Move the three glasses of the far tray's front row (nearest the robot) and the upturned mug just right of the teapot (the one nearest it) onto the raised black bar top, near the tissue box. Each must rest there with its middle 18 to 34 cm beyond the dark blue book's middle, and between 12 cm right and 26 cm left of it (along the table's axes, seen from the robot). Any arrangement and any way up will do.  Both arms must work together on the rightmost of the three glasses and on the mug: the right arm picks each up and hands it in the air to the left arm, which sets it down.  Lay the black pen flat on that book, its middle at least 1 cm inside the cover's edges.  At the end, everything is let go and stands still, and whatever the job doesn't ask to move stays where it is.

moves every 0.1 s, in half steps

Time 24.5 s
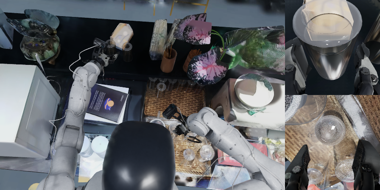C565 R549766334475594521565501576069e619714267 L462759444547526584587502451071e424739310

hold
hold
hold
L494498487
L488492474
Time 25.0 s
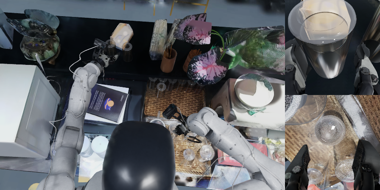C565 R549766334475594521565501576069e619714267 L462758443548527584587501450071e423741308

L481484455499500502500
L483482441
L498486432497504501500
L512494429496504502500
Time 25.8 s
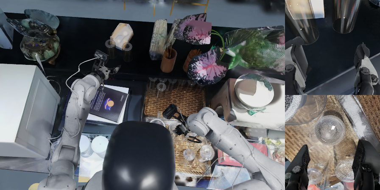C565 R549766334475594521565501576069e619714267 L466756420549533581585502447071e418755292

L544510438492506505500
L546508439493506503500
L546506439495506504500
L551510443494506506500
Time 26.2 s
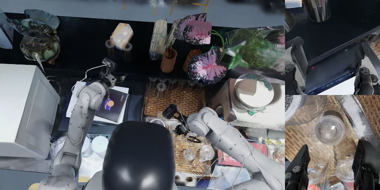C565 R549766334475594521565501576069e619714267 L475758408551539577583502444071e419759287

L553512446494506506500
L550514451493506503500
L554520461493504503496
L560526470495504504500
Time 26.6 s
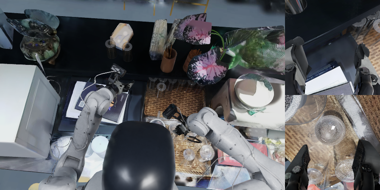C565 R549766334475594521565501576069e619714267 L483761400551544574582502442070e421761284

L561526472495506504500
L558532480493506503500
L560538488492504505500
L565538492492504505500
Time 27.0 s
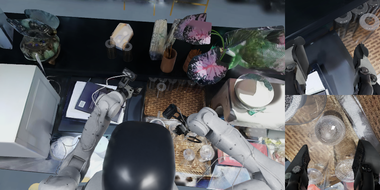C565 R549766334475594521565501576069e619714267 L497769396552549570580502439068e427761284

L568534491493506503500
L565536492495504504500
L562536492494504506500
L562534492493506503500
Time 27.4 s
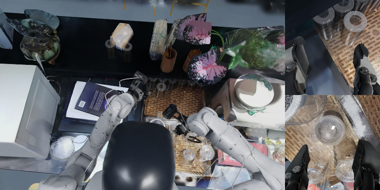C565 R549766334475594521565501576069e619714267 L508776394553553567578502437068e434760286

L554528494495504504500
L544526495495502504500
L537518495
L520512499
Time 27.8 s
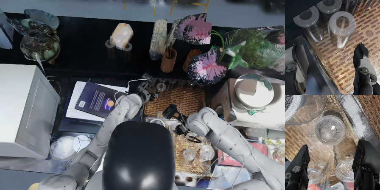C565 R549766334475594521565501576069e619714267 L518781393553556564577501436068e439759288

L516510498497502501500
L517510499
L518508497
L517508496499502502500
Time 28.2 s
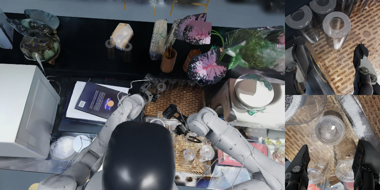C565 R549766334475594521565501576069e619714267 L521783393553557563576501435068e441758289

L513506499
L514506500
L513508499499500502500
L511506498
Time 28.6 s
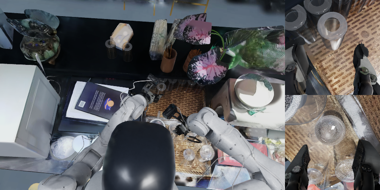C565 R549766334475594521565501576069e619714267 L523785392553558562576501435068e443758289

L506500499
hold
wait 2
R492518502 L510512514500502500500
R485536505 L523524527
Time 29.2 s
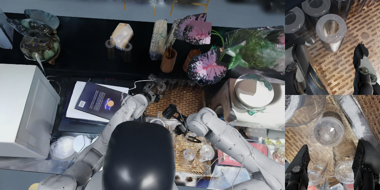C565 R549766334475594522565500576069e619714267 L525785393553558562575501434068e444757290

R481550504 L530532531
R482554505 L533532533500502500500
R485544505 L525528528
R489534502 L518522521
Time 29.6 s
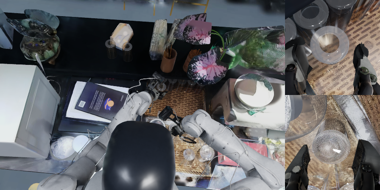C565 R545776336475594521565500576069e617717270 L531792400554557562575501434068e450751295

R493520503 L510512514
R496514500e498492506 L507506507e498486518
R497506501499500502460e500490504 L502502504500500500460e492492512
R499500502500500500460 L496502502501500503460
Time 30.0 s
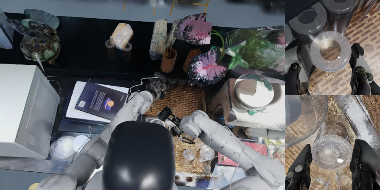C565 R544779336475595521565501576061e616717271 L533793401554557561575501434056e450749298

R499500502500500500460 L497502501499500502460
R499500502500500500460 L497502501500500500460
R499498502500500500460 L497502501500500500460
R500490504 L495496492
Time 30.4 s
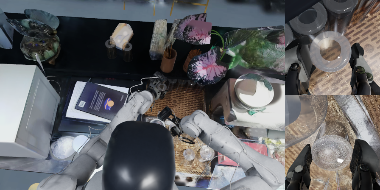C565 R545779336475595520565501576061e616717271 L533793401554558561575501434056e450749298

R501482506 L495490485
R502464511 L494474472
R506450513 L492460464
R506430520 L489436465
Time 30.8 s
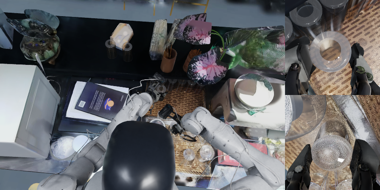C565 R546772337475595519565502576061e616714272 L531787395553559561575501434056e447753295

R508418524 L487418468
R507410530 L486398477
R504408531e496458517 L484392485e480492516
R502420527e497456515 L485404493e484488521
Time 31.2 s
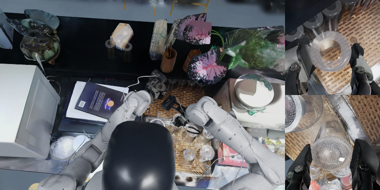C565 R547757341475595519565502576061e616709274 L528772390553559560575500434056e444754295

R504432524 L488418497
R501462513 L495456497
R498484506 L496480502
R499496502 L499498502
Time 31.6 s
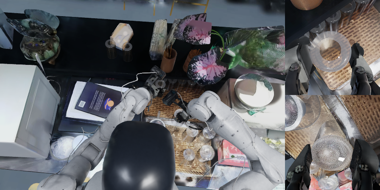C565 R548749343475595520565501576061e615705276 L527761390554558561575501433056e442752297

R499496502 L499498502
R499496502
R497496501
R497498501
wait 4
R487490513505502510490 L476486508500498500490
R476482523508504517490 L454474516500494500490
R473480528509506520490 L441464522500492500490
R470480528509506523490 L442462520500492500490
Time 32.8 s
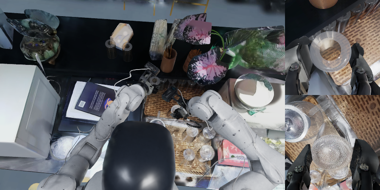C565 R543745348464590527567504574061e615706275 L518757393551559563577500437056e439752298

R473480528509506523490e504492493 L442462520503492499490
R474482526508508522490e504492493 L442462520503494499490
R474480529509508520490 L439464520500494500490
R472478529510508521490 L437462521500492500490
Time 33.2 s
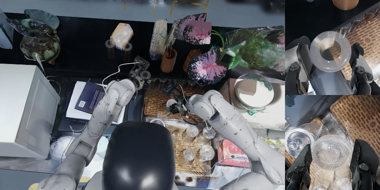C565 R537741353452581535569510572061e616706275 L506749397548558566580500441056e434750300

R484488518506504513490 L460474515
R482488517505504515490 L459478519502494501490
R473482528509506523490 L450478525500492500490
R469478530511508524490 L438472534500490500490
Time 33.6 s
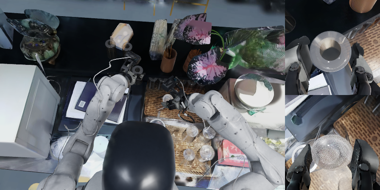C565 R532738358443571542570515570061e616707275 L496744401545558568583500445056e431748302

R470480528509508523490 L440480538500492500490e466478519
R469480530509506523490 L442490546500490500490e466478519
R469480530509506523490 L439494551501490503490
R470480528509506523490 L446498551500490500490
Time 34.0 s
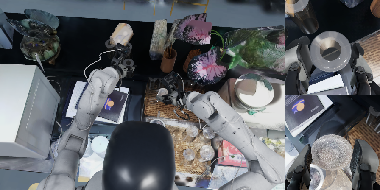C565 R526733364435558549570521568061e615710275 L484742410540558571587501450056e426744306

R471482527508506524490 L447500554500490500490
R471484527508506524490 L448504555499490502490
R483492515505504515490 L466502535500494500490
R478490516504502519490 L468508534500494500490
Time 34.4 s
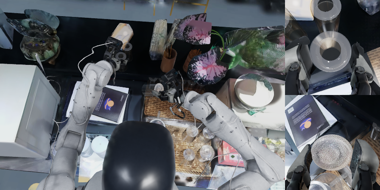C565 R521730369429545554569528567061e614713276 L476742419536558573589500455056e425741308

R469480525509504530490 L460518543500492500490
R479490515506502520490 L468514532499494502490
R481496511505500522490e493534500 L480516516
R475488517509500534490e487544501 L490520512500498500490
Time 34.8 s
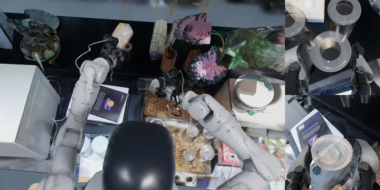C565 R516727372423527558563536568061e612718277 L471745425534557575591501458056e424739309

R471490519508500539490 L490524508
R472494518507498538490 L494522501
R470490517508498539490 L498514499
R472492518508500539490 L498508499
